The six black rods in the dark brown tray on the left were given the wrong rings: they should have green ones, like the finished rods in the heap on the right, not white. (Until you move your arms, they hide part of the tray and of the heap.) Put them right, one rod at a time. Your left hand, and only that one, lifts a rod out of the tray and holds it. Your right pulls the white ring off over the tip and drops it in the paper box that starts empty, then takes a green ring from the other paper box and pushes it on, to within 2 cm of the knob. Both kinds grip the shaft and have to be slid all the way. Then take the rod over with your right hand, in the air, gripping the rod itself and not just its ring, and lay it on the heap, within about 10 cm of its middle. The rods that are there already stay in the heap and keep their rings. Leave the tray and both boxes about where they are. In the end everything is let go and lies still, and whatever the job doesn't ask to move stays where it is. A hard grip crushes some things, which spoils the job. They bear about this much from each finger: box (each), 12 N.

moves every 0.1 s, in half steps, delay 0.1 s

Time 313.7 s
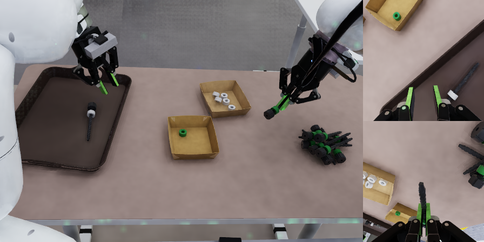C542 R579653437459590486563516424008e641546342 L461653446541590486434519427035e444549344

R568504481492502497492 L472502504497536514500
R568506481492502497492 L471504506497536514500
R566506481492502499492 L471504506497536514500
R568506481492502499492 L470504504495536514500
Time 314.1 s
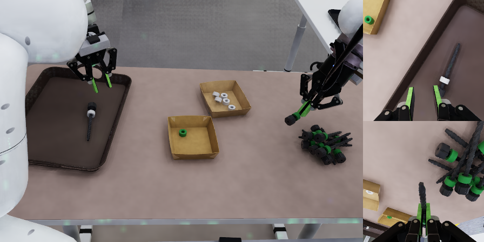C542 R595654432459589481561510421008e646545339 L455654447525593475413511451035e445552351

R568506481492502499492 L470504504495536512500
R566506479492504499492 L467504506495538512500
R539504489 L476500504497526508500e437514517
R535508491496500498492 L479498508500530506500e428520519
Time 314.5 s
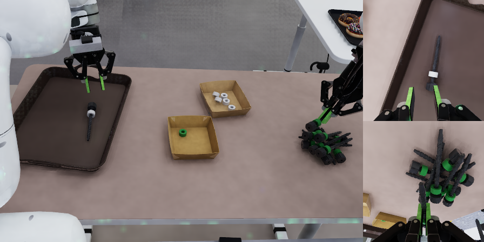C542 R608656428458588476558506419008e649545337 L450656447513594468404503471035e438555355

R533512490494500498492 L479500506500528504500
R543514489494502500492 L480504504498524504500
R526508498 L490504503498512502500
R514508497 L496500502
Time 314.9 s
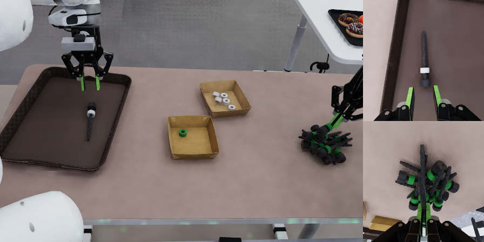C542 R615658426458587474558503418008e650545337 L447656448506594466401502488035e426559358

R514510497498500498492 L498498500500502504500
R522512496 L496498500e474508502
R520508500498500498492 L496498500e466512501
R514506499 L492498501
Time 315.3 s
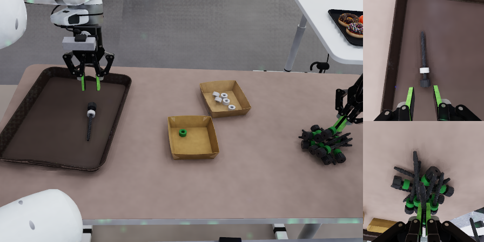C542 R618660425459587473557502418008e650545337 L447656448504594466401500490035e424560359

R514508499498500500492 L496500500500502500500
R516508499 L504496498
R514508497498502500492 L494498500500502500500e464514501
R506504500 L490502499e460516503
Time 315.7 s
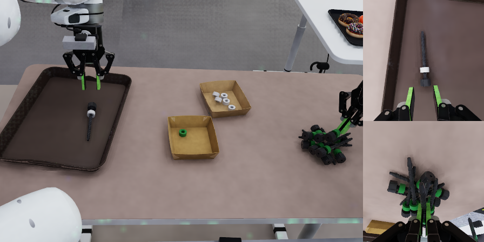C542 R621661424458587472557501418008e650545337 L447656448503594466400500491035e422561359

L498502504
L504498500
L506494500
L494500500
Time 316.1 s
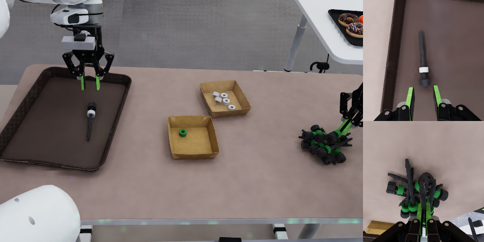C542 R621661424458586472557501418008e651545338 L447656449503594466400500491035e418563359

L494504500
hold
hold
hold
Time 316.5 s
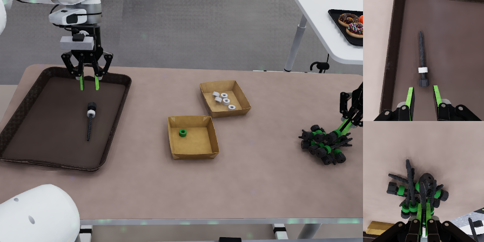C542 R621661424459587472557500418008e650545338 L446656448504594466400501491035e417563359

hold
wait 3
R500506500
R500512500
R500512500
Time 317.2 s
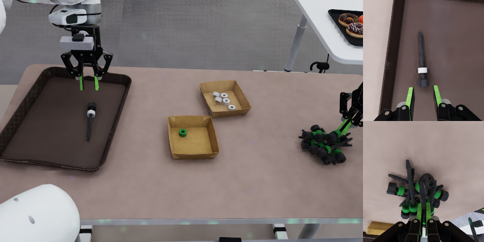C542 R621662425459587472557500418008e650545338 L446656448504594465400501491035e417563359

R500512500
R500512500
R500512500
R500512500
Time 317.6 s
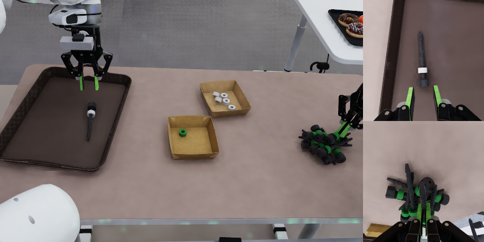C542 R621664425459587472556500417008e649545339 L446656448504594465400501491035e417563359

R500512500
R500512498
R500514500
R500514500
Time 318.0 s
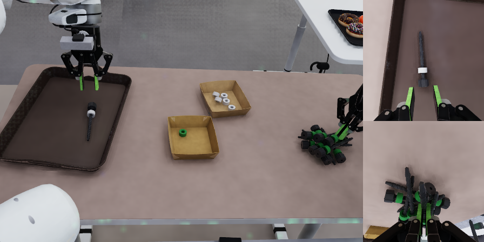C542 R621666424458586472556500417008e649546341 L446656448504594465400501491035e417563359

R502514500
R502516500
R500518500
R500500500
